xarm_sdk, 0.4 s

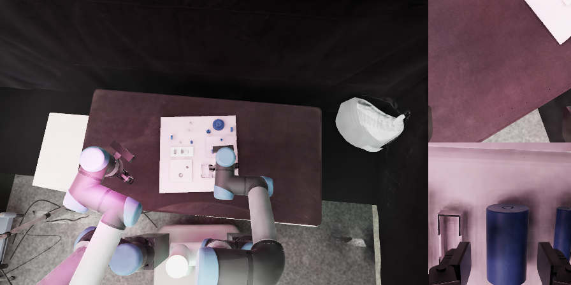R 377 -143 58, 0 0 -100, 6 -100 0, 45. L 330 260 305, 3 1 -100, -64 -77 -2, 85. Camera 140 -86 1445, 26 -1 -97, -1 -100 1
right.set_servo_cartesian([376.8, -142.9, 57.5, 179.8, 0.2, 3.3])
right.set_gripper_position(448)
left.set_servo_cartesian([329.8, 260.4, 305.0, -178.6, -0.9, -39.5])
left.set_gripper_position(849)

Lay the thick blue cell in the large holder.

right.set_servo_cartesian([377.3, -145.2, 39.1, 179.8, 0.2, 3.2])
right.set_gripper_position(450)
left.set_servo_cartesian([329.7, 260.4, 304.8, -178.6, -0.9, -39.5])
